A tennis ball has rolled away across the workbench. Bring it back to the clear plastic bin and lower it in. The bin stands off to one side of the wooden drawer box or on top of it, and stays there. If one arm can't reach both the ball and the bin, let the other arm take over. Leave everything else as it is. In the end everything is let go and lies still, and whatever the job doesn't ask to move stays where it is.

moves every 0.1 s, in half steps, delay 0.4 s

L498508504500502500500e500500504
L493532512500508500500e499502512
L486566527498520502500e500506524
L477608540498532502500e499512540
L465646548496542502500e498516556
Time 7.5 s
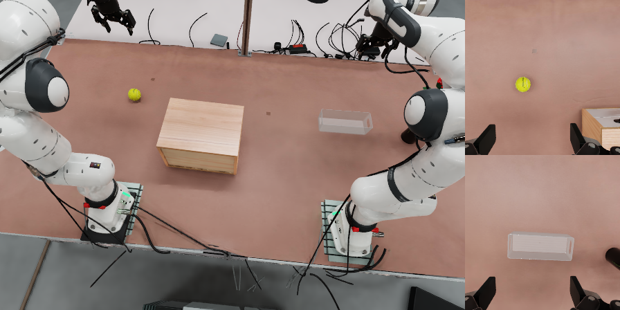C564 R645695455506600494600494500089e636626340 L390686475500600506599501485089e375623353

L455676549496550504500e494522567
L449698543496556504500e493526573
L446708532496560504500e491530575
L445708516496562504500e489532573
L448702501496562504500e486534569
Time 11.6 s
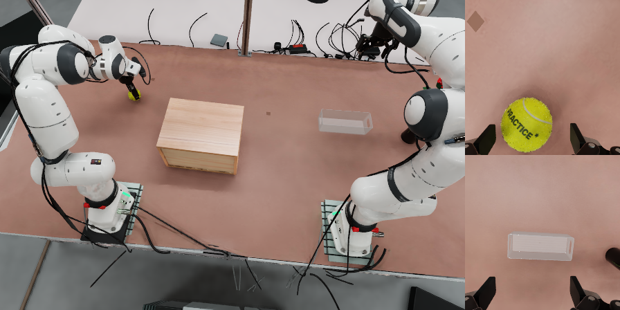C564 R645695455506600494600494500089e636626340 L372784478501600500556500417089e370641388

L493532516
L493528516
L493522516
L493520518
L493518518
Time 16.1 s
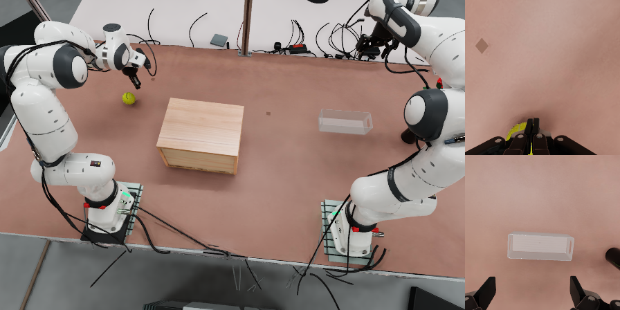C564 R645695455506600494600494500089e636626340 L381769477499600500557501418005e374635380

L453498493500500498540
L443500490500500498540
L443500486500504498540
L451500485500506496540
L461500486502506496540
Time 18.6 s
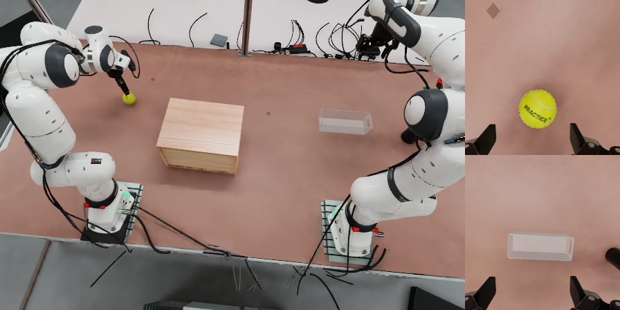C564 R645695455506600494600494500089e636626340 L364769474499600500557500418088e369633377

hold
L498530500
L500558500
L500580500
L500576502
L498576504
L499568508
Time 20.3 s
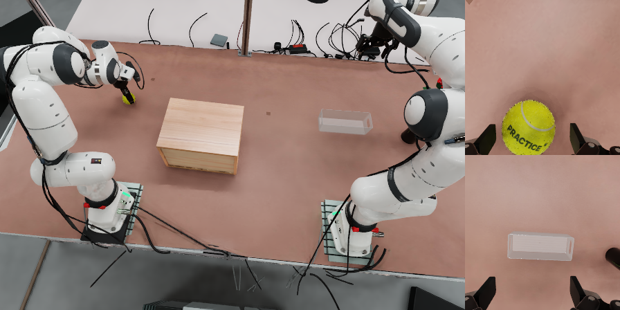C564 R645695455506600494600494500089e636626340 L365785472501600500557500418088e368639386

L495522514
L495520514
L495518514
L495518514
L495518512
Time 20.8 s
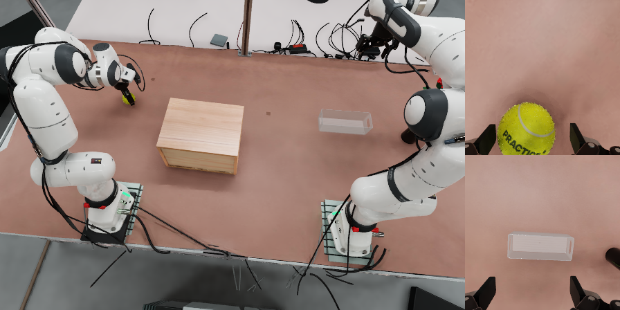C564 R645695455506600494600494500089e636626340 L365788472501600500557500418088e368641387

L495514510
L494510506
L494502502
L496498500
L498494498
L500494496
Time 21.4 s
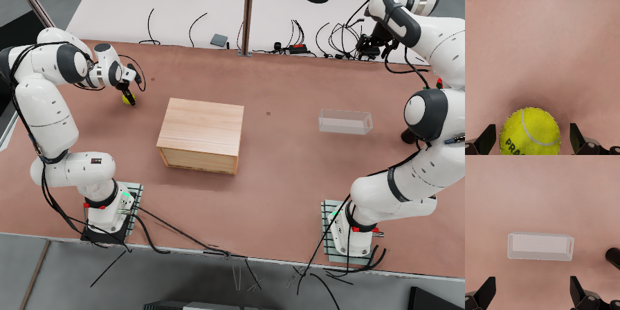C564 R645695455506600494600494500089e636626340 L365790473501600500557499418088e368642389

L502494496
L502494496
L502494496
L502494496
L500494496
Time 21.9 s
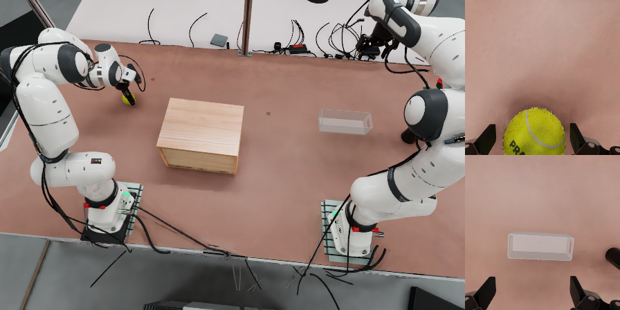C564 R645695455506600494600494500089e636626340 L364791474500600500556500417088e368643390

L500494496
L500494496
L500496496500500500460
L500496494500500500460
L500498494500500500460
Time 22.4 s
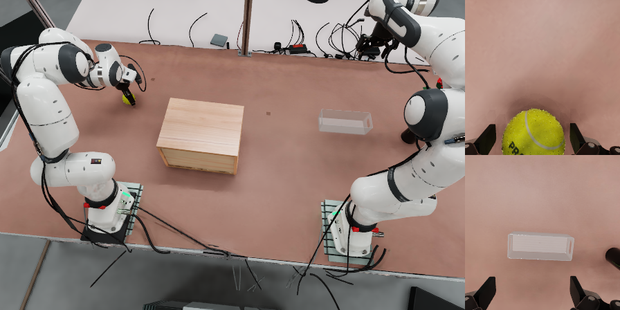C564 R645695455506600494600494500089e636626340 L365791474500600500557500418088e368643390

L499500492500500500460
L502500494500500500460
L500500496500500500460
L500500498500500500460
hold
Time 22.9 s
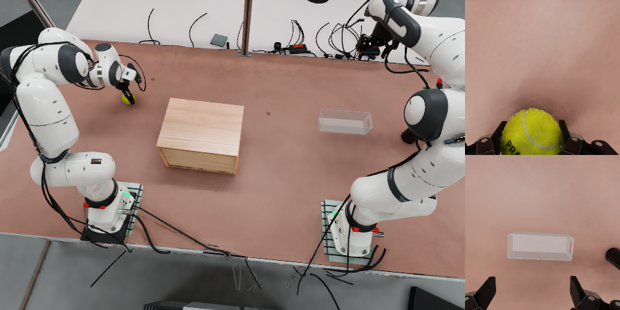C564 R645695455506600494600494500089e636626340 L365790474500600500557500418065e368643390

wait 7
L510456501
L518410499
L550378493
L577364483
L569400478
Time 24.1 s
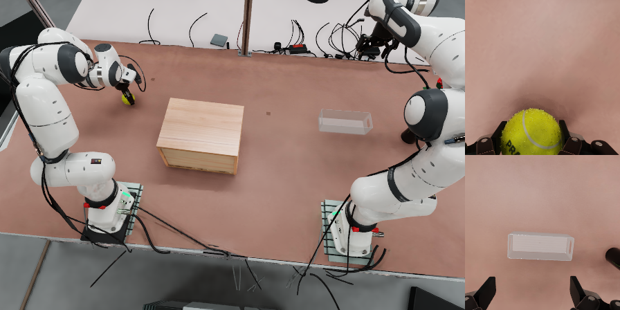C564 R645695455506600494600494500089e636626340 L365790473500600500557500418065e368642388

L549444477
L521484483
L505506488
L502512494
L502508500
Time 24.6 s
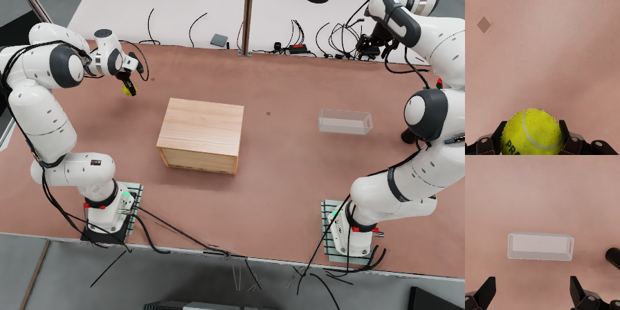C564 R645695455506600494600494500089e636626340 L373771474499600502557502418065e372634379

L502506504
L502504506
L505504508
L505502508
L503502510
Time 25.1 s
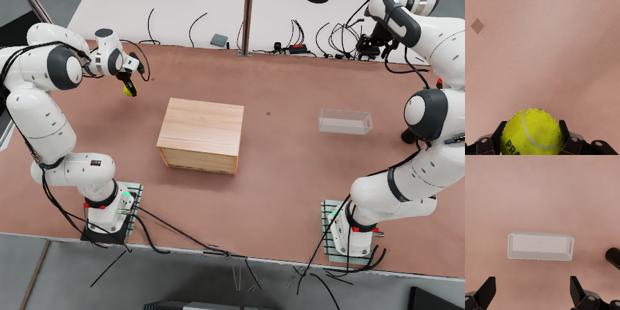C564 R645695455506600494600494500089e636626340 L374770471499600500557501418065e372632376

L503500508
L500500506
hold
hold
hold
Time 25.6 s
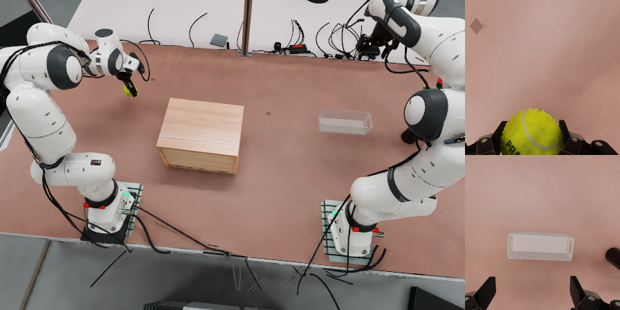C564 R645695455506600494600494500089e636626340 L374770471499600500557501418065e372633376

hold
L506498500e502500498
L520494505500502496490e504500498
L543488509501504490490e508500499
L569482518503508486490e514500499
L594476522503510480490e522500499
L620468526504514476490e528500500
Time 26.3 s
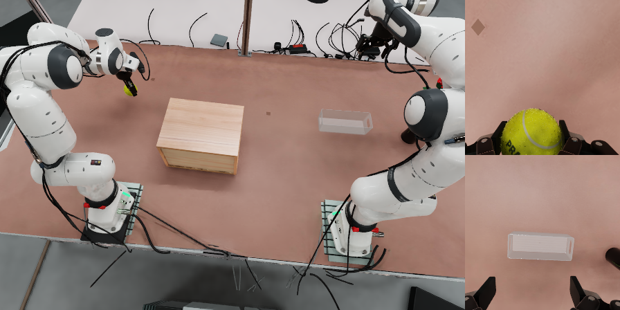C564 R645695455506600494600494500089e636626340 L375770472500600500557500418065e372633377

L646460529506516472490e534502500
L668452527508520469490e538502500
L688444524508522465490e542502497
L706434521509524459490e544502497
L719424514511526455490e546504497
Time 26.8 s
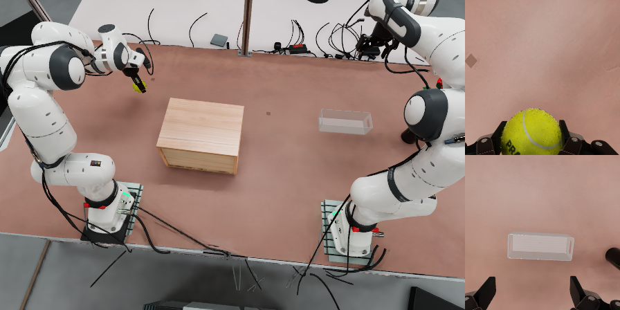C564 R645695455506600494600494500089e636626340 L387767475510599501555496416065e374633377

L729416507513528453490e548504495
L738406499515528451490e548504495
L744396488515528449490e550506493
L745388478517528447490e550506491
L742380466516528445490e550506491
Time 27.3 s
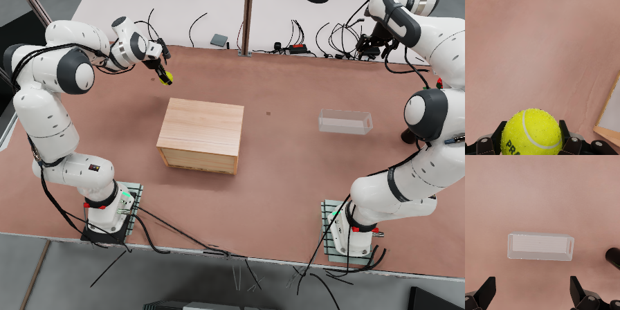C564 R645695455506600494600494500089e636626340 L429754479539592503539487409065e382633376

L734374457518526445490e547506489
L723370449518524445490e545506489
L709368442519522447490e543506487
L692368437517520449490e541506487
L672374437517516451490e539506487
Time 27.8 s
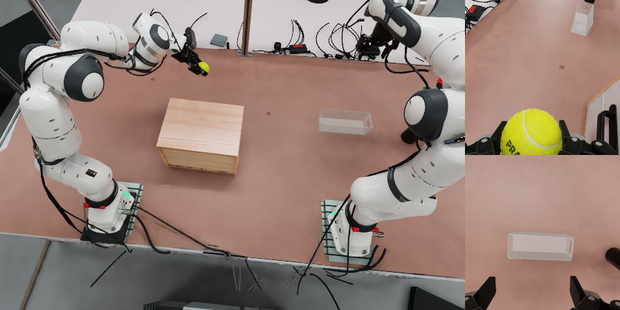C564 R645695455506600494600494500089e636626340 L478731474571571501517484403065e390633373

L652380438515514455490e537506488
L630394441513510459490e533506488
L607408449510508465490e529506490
L585426458508506471490e526506492
L562446472507504480490e520506495
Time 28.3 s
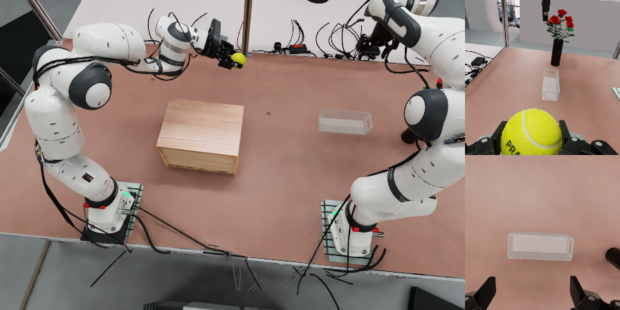C564 R645695455506600494600494500089e636626340 L518703460591540495498492400065e397634370

L539470485505502488490e516506497
L520492499504500494490e512506499
L508506505
L501514510
L501516510
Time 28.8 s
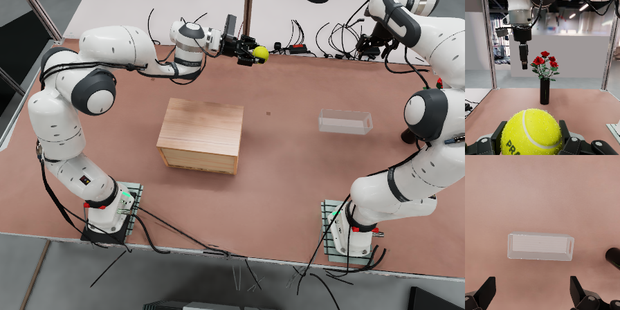C564 R645695455506600494600494500089e636626340 L537684449598519490490498401065e401634368

L501514510
L502512506
L502508504
L502504502
hold
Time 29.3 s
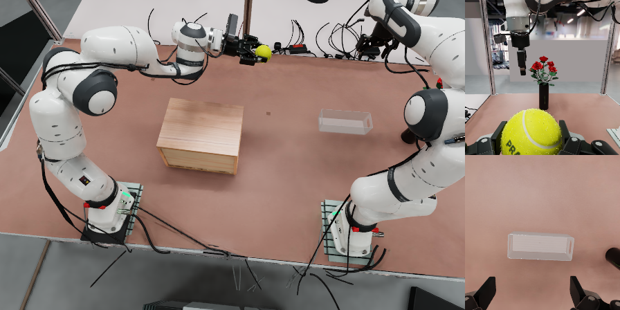C564 R645695455506600494600494500089e636626340 L538683449598517490490499401065e402634368

hold
hold
hold
hold
R494502500e500500500
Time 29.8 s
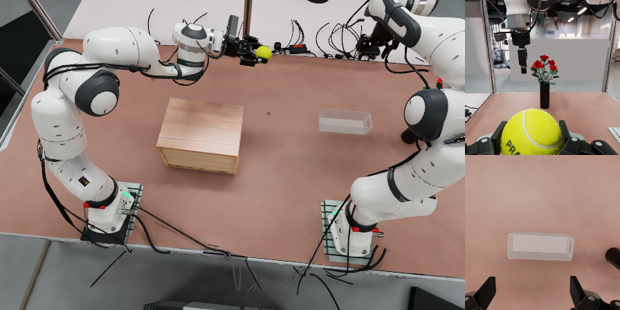C564 R645695455506600494600494500089e636626340 L539684449598517490490499401065e403635368

R480506497498498506500e500500498
R456514495499496514500e498500498
R425522491498494526500e498498496
R399528487496492536500e496498494
R375530482497488542500e495498492
R356530479497488548500e493496488
R342524476499488554500e493496486
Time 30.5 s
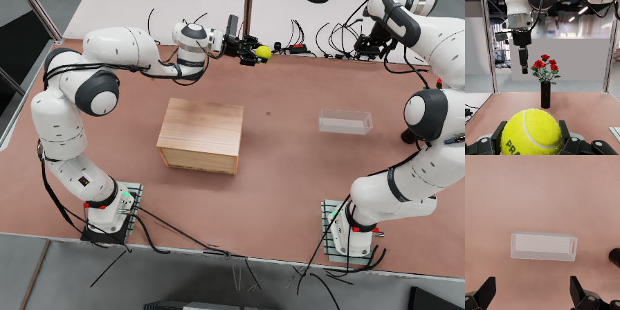C564 R642696455503600494600497500089e636626340 L539684449598517490490500400065e403635368

R332518473500488560500e491494483
R326506471502490564500e491494481
R326494469502494566500e490492477
R330482469504498566500e490490473
R340470468504502566500e492490468
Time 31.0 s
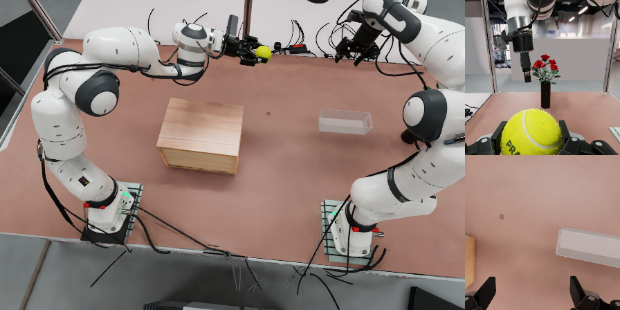C564 R616700452474596490596526505089e635626340 L539684449598517490490500400065e403635368

R350460472504506566500e492490466
R364452475506510566500e494488464
R379448482506514562500e494490464
R393448487506518558500e494490464
R407448492503520554500e494490466
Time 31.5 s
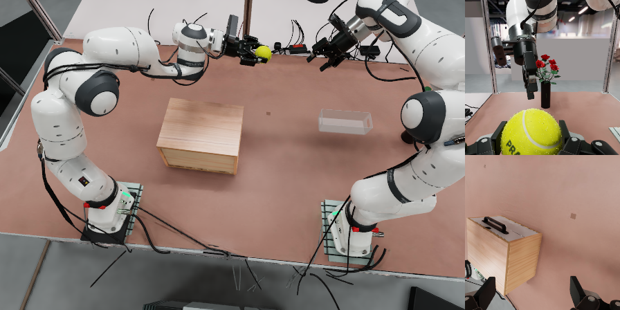C564 R582699448436576487576565507089e634626339 L539684449598517490490500400065e403635368

R422450495503522550500e494490468
R438454498503522544500e496492468
R452460501505522540500e496492470
R462464502504522534500e496492470
R472470504504520526500e496492472
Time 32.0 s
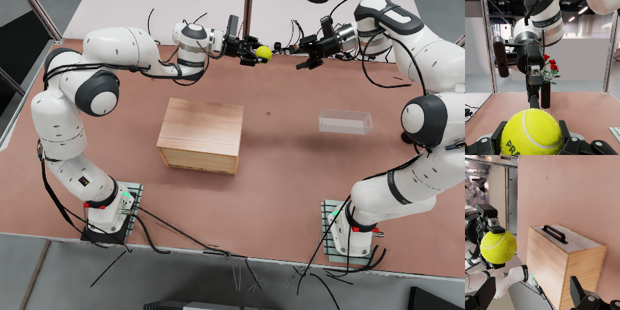C564 R559689447411544494544590502089e632625337 L539684449598517490490500400065e403635368

R482476501503516520500e498494474
R488482499503512512500e498494476
R494486496503510508500e499494478
R496490496504508504500
R498492496504506502500
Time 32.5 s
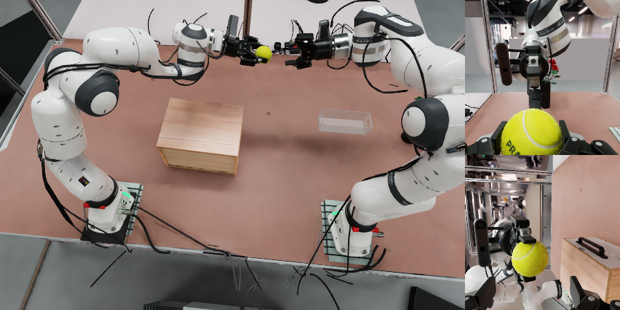C564 R551683448402522504522598498089e632624335 L539684449598517490490500400065e403635368

R498492496504506502500
R498492496504506502500
R498494494
R498496494
R500498496
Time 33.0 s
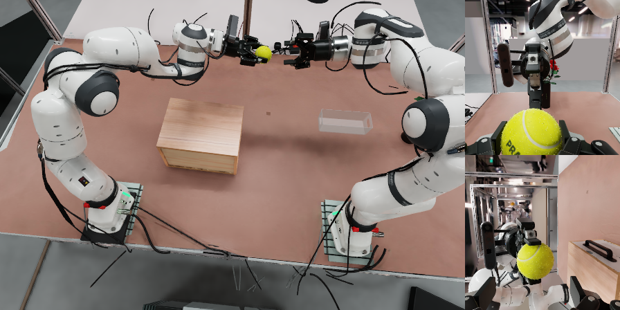C564 R550682449402518507518598497089e632624334 L539684449598517490490500400065e403635368

hold
hold
R500502504
R498502504
R498502504
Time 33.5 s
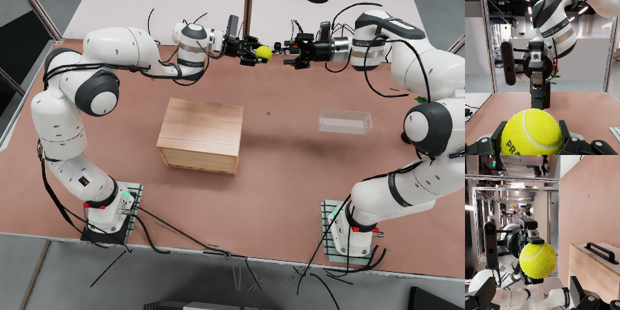C564 R550681448402517509517598498089e631623332 L539684449598517490490500400065e403635368

R500502504
R500502504
R500502504
R500502504
R470508508
R443514512
R423518515
R431516515
R439510516
R451506519
R457502519
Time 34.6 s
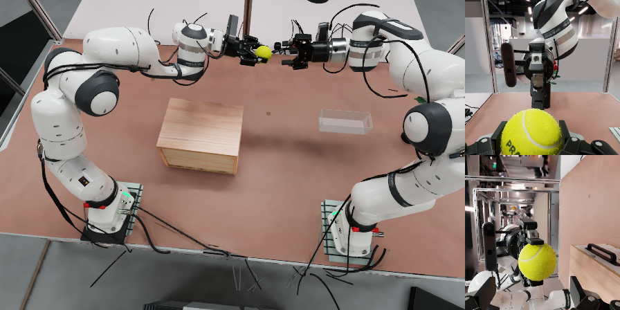C564 R548681448402517510517599498089e631623332 L539684449598517491490499400065e403635368

R459502517
R463500514
R469500514
R473500514
R475498514
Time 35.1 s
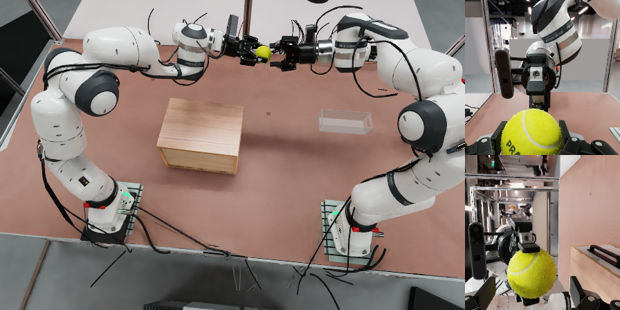C564 R536685448402517510517598498089e629625336 L539684449598517491490500400065e403635368

R475498514
R475498514
R481498513
R485496513
R491496511
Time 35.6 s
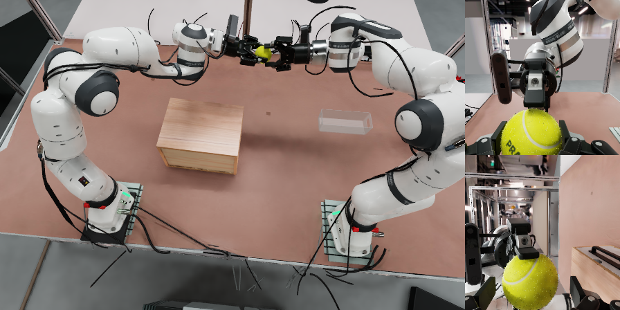C564 R531685449402517509517598498089e628625338 L539684449598517491490500400065e403635368

R493496510
R493496510
R493496510
R493496508
R494498506
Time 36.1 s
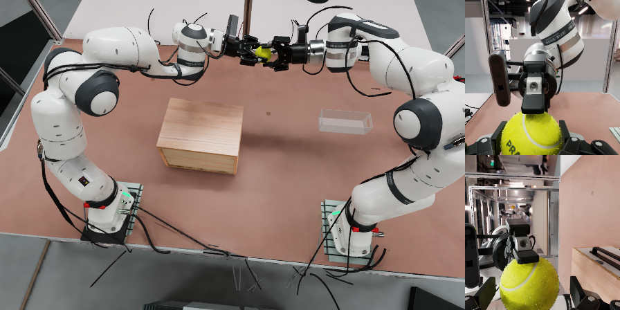C564 R530686449402517509517598498089e627626339 L539684449598517491490500400065e403635368

R496500504
hold
hold
hold
hold
hold
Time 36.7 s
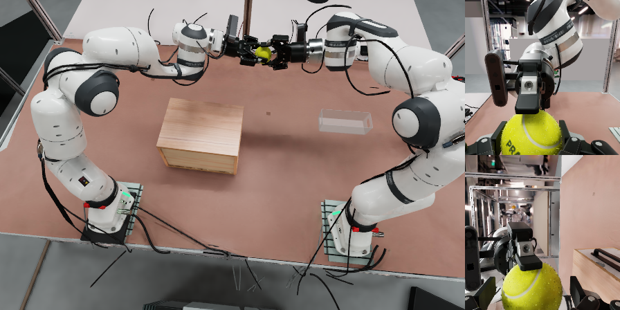C564 R528685451402517509517599498089e627626340 L539684449598517491490499400065e403635368

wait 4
R502498498500500500460
R502498498500500500460
R502498498500500500460
R502498498500500500460
R502498498500500498460
R502498498500500498460
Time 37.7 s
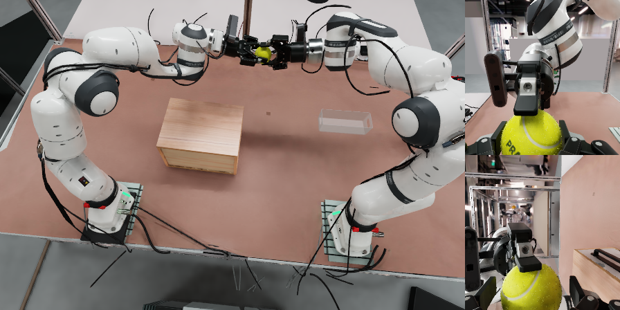C564 R528685451402517509517599498088e627626340 L539684449598517491490499400065e403635368

R502498498500500498460
hold
hold
hold
hold
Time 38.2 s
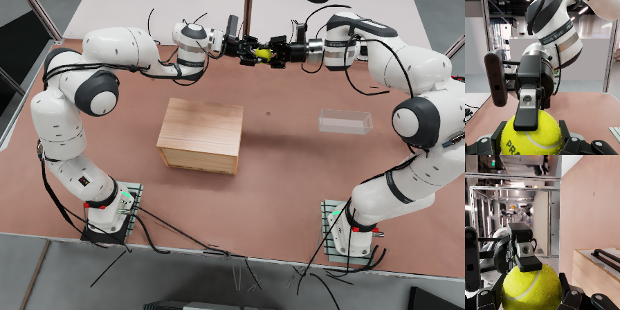C564 R528685451402517509517599498065e627626340 L538684449598517491491500400065e403635368

hold
hold
hold
R502502498
R502502498
R502502498
R502502498
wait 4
L500502502500500500523
L500502502500500500523
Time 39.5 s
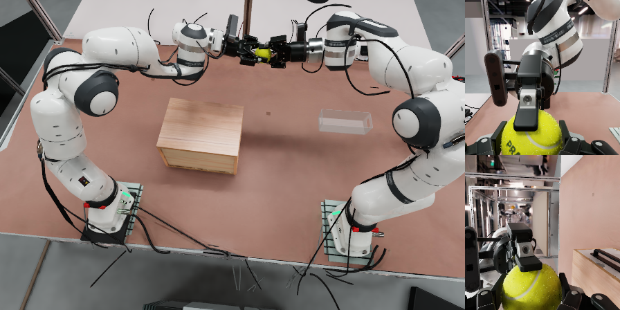C564 R528685451402518510518598498065e627626340 L539684449598517491491500400065e403634368

L500502502500500500523
L500500502500500500516
hold
L500496504
L500496504
L500496502
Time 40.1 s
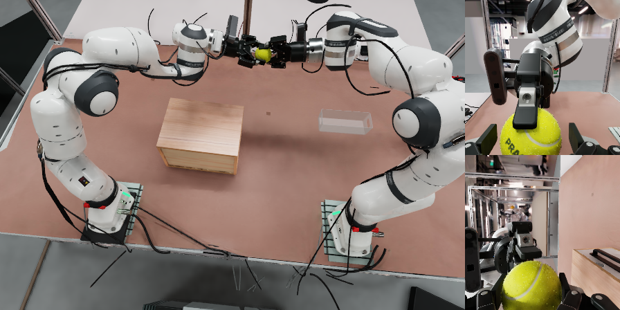C564 R529685451402518509518598498065e627626340 L538684449598518490490499400087e403634368

L502496502
L502496502
L502496502
L502496502
L472492504
L442488508
L416486507
L416488501
L415492491
L427496483
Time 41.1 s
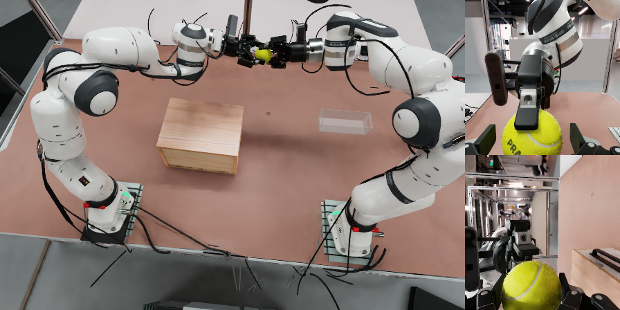C564 R529685451402518510518598498065e627626340 L538684450598517490490499400088e402634367

L435500480504502506500
L443502482504502506500
L449504481504502506500
L455506483504502506500
L461506482504502506500
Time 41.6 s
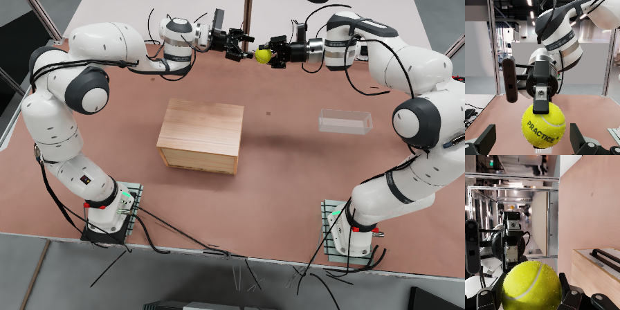C564 R529685451402518510518598498065e627626340 L526680453598515491491498400088e397631366

L463506484504502504500
L465506484
L465506484504502504500
L469506484504502506500
L473508484504502506500
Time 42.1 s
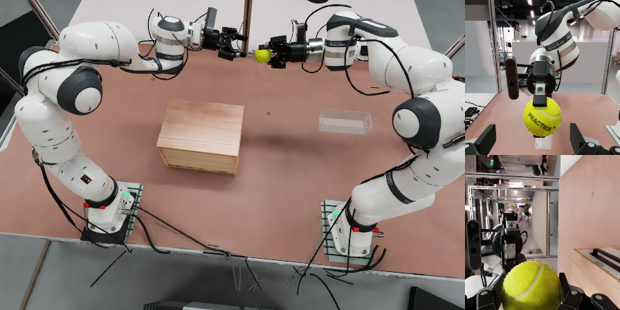C564 R529685451402518509518598498065e627626340 L520679453598515492492498400088e394629363

L479508483504502506500
L483508483504502504500
L483508483504502504500
L485508485504502504500
L485506487
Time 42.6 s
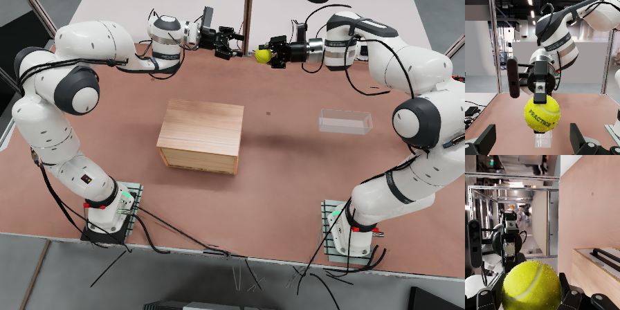C564 R529685451402518509518598498065e627626340 L517679454598516492492498400088e393628363

L489504491
L494502494
hold
hold
L504500502
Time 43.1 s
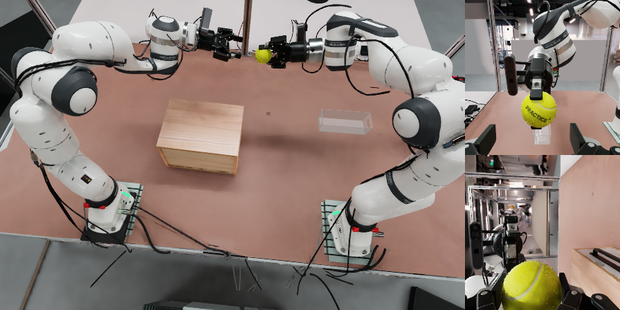C564 R529685451402518509518598498065e627626340 L515679452598517491491499400088e392628361

L504500502
L504500502
L504500502
L504500502
L504500502
L504500502
L504500502
R504506500e500500502 L504500502
R514520501498500494490e502500502 L504500502
R530544504497500486490e504500504 L504500504
R552572505496500476490e506502506 L502500504
R577602507494500464490e508502507 L502500504
R601626510493500454490e511502509 L502500504
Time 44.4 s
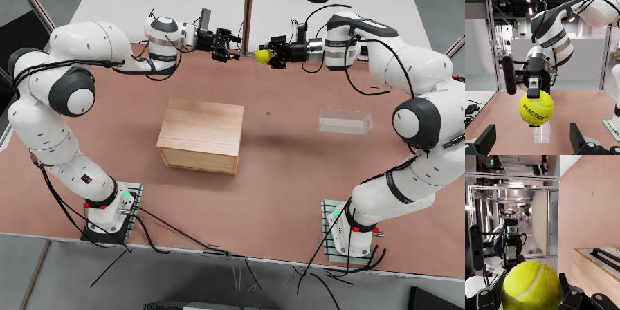C564 R529686451402518509518598498065e627626340 L514680451598517491491500400088e391627360

R621642510493502446490e513504511 L502500504
R639654509490502443490e515504513 L502500504
R657660506490502439490e517504515 L502502504
R673662503492502434490e517506517 L502502504
R686660500492502432490e519506519 L502504504
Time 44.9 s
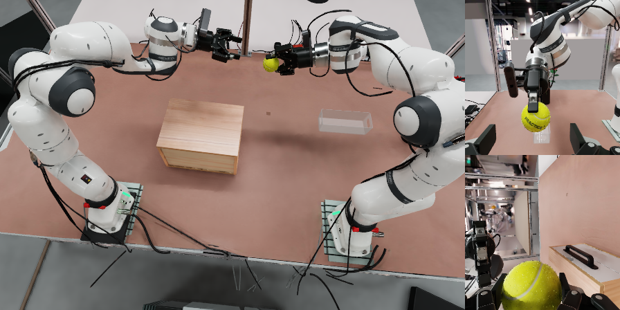C564 R538697450405530508530595495065e628626340 L514680451598517491491500400088e391627360

R696652497492500432490e519506519 L502502504
R702642493494500432490e521508521
R704630493496498432490e521508521
R704618491496496434490e523508521
R698604487498494438490e523508519
